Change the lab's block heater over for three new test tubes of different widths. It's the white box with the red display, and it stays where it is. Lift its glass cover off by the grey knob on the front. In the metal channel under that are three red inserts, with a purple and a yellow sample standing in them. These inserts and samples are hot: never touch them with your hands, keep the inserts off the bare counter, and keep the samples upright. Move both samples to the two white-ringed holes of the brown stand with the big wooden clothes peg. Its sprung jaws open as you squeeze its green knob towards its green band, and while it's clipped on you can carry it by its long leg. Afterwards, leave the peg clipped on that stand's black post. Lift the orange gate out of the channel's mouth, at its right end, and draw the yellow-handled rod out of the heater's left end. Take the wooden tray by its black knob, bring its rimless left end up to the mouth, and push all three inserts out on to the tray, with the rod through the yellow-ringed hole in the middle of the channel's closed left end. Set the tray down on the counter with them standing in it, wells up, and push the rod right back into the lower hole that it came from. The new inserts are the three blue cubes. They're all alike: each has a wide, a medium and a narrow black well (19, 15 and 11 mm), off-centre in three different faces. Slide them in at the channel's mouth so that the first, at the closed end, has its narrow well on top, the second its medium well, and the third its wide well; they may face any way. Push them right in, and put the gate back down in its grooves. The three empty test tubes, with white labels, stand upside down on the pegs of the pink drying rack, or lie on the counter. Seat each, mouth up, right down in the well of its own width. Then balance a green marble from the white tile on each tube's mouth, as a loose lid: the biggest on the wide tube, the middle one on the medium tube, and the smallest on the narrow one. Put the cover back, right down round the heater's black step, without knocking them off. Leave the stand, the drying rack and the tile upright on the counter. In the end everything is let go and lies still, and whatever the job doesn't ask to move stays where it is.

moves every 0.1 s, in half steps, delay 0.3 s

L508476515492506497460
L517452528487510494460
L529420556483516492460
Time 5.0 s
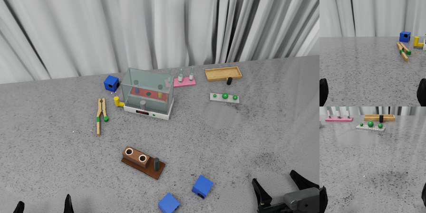C552 R576652309482525595598496520100 L433642292485502599599503515100

L537390577485520492469
L540402587487518492481
L540420585491514493494
L536436581493512493500
L541444579495510495500
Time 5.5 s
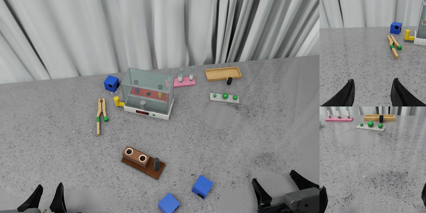C552 R576652309482525595598496520100 L437636300494519598600502506037

L544446582496510498500
L545450580498510498500
L549450578498508500500
L553450579498508500500
L551452575498506500500
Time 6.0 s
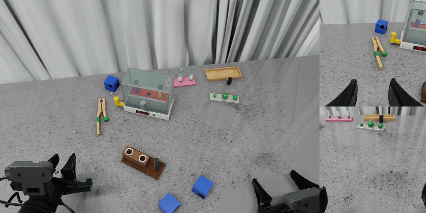C552 R576652309482525595598496520100 L445631317504534594600498497034

L552452571498506500500
L552456569496506502500
L553456565496506502500
L557456559496506502500
L560454556494504501500
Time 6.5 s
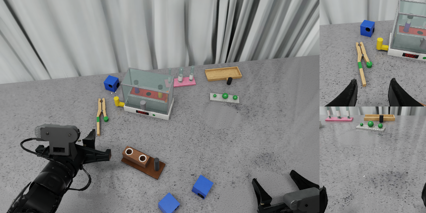C552 R576652309482525595598496520100 L454630331509541591600497492034

L560452552494504503500
L563454544496504503500
L568456536496504503500
L565454530498504502500
L542448517
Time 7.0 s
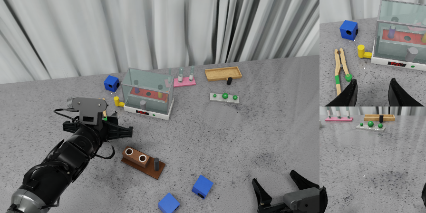C552 R576652309482525595598496520100 L467630345512551585599498488034

L533446510504500500500
L530446506
L530444506506500501500
L524442503506500501500
L516438502508500501500
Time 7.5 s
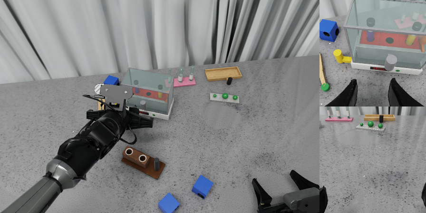C552 R576652309482525595598496520100 L479633351513558580599500484034

L512438499508500499500
L510438497510500499500
L508436497510500499500
L508434497510500499500
L504432497510498499500
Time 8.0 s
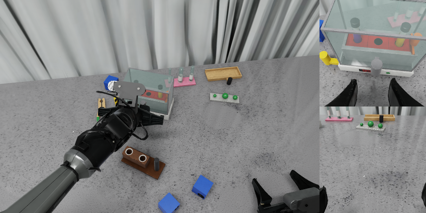C552 R576652309482525595598496520100 L486635354513561578599500484034

L499432494510498499500
L495432491512498497500
L491430493512498497500
L491430493512498497500
L491430493512498497500
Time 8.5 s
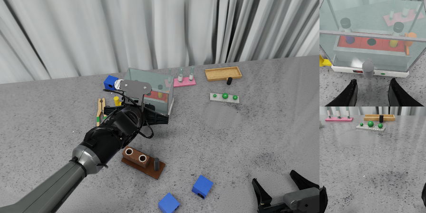C552 R576652309482525595598496520100 L488635354513562577599501483034

L491430491512498497500
L491436491512498497500
L493452493510500499500
L496476498
L498494500
hold
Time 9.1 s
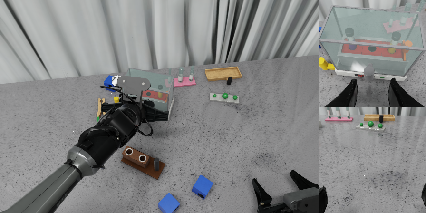C552 R576652309482525595598496520100 L488628354513558580599501484034

hold
L503520510
L503536523
L504552531
L504564533
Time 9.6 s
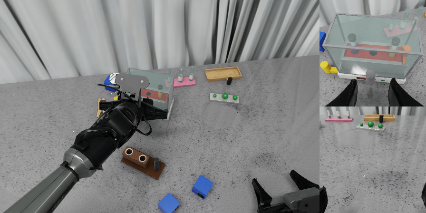C552 R576652309482525595598496520100 L487627354513558581599501484034

L502564531
L499556528
L499546522
L496532514
L497528512
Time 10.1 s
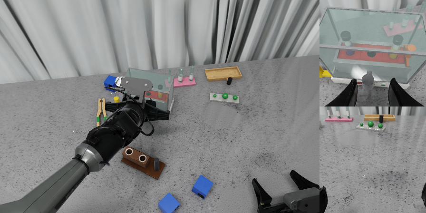C552 R576652309482525595598496520100 L489635359513557581599502483034

L495526509
L495528509
L495528509
L497528510
L495528509
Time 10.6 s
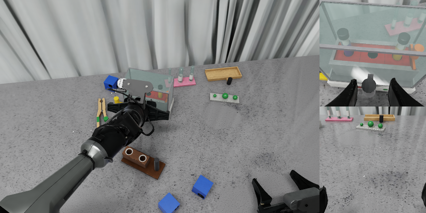C552 R576652309482525595598496520100 L489639362513557581599502483034

L493524505
L494518503
L494514501
L494512499
L492512499
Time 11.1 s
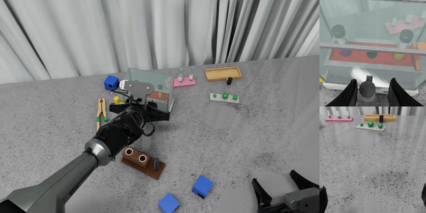C552 R576652309482525595598496520100 L490642363513557581598502483034

L492510499
L494510499
L496506500
L498504500
hold
hold
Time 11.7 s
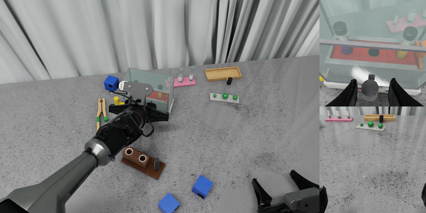C552 R576652309482525595598496520100 L489644364513557581599502483034

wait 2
L502500498498500498466
L500500500498500498466
L502500500498500500481
L500500500500500500483
L500500500500498500483
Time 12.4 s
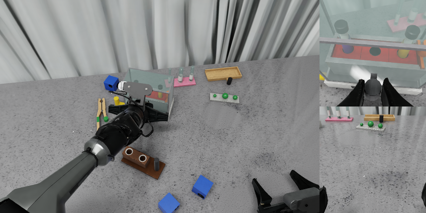C552 R576652309482525595598496520100 L488644364513558581599501483017

L500500500500498500483
L502500498
hold
hold
hold
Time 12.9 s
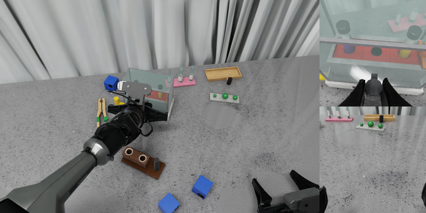C552 R576652309482525595598496520100 L488644364513558581599501483017

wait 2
L504482502502502498490
L506466503504504497490
L509446505509506495490
L515430506513506494490
L515402506515506492490
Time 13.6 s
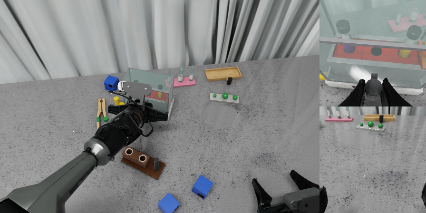C552 R576652309482525595598496520100 L488644364513558580599501484017

L515374506517506492490
L511346505521506494490
L508328503523506495490
L504322500521506494490
L502326498521506494490
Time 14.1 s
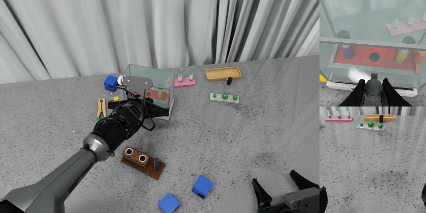C552 R576652309482525595598496520100 L489638364513559580599500484017

L476368483517496494490
L452410468517488496490
L450440468515486496490
L440456466514484498490
L436464466514482498490
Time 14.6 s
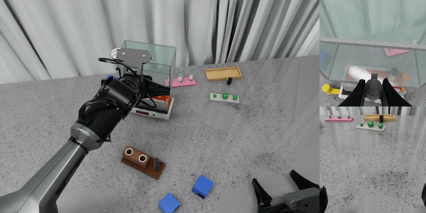C552 R576652309482525595598496520100 L487616362510557582599499488017

L426468463512480497490
L443464475514486498490
L443472475514486500490
L437480474512484501490
L427490469510480503490
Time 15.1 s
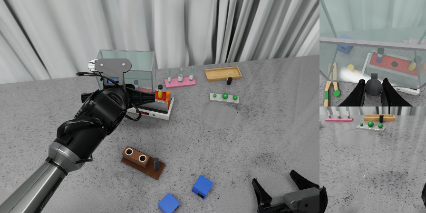C552 R576652309482525595598496520100 L475616353498558582600498504017

L442486479510484503490
L440492477510484503490
L435498474509484505490
L425506469507480505490
L442500481507486507490
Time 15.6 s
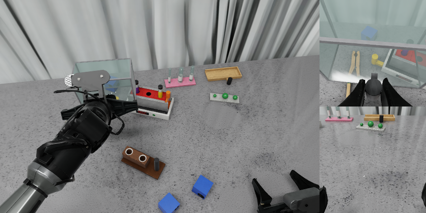C552 R576652309482525595598496520100 L464618347488558581599497516017

L440504481507484507490
L434510476505484509490
L425516469505480509490
L440510479503484508490
L436510478503484508490
